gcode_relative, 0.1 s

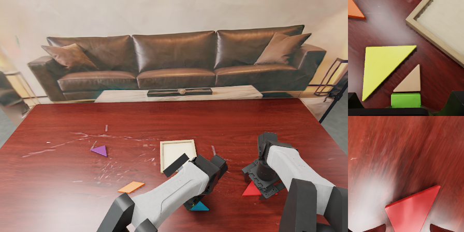R 408 -321 15, 11 -24 -97, -91 -42 0, 73. L 366 -79 17, 33 32 -89, 70 -71 1, 44. Camera 72 -33 702, 73 1 -68, 1 -100 -1

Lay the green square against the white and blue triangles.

T1 G91 G1 X0.0 Y0.0 Z0.0 A0.0 B0.0 C0.0 S72.1
T2 G91 G1 X0.0 Y0.0 Z0.0 A0.0 B0.0 C0.0 S35.0
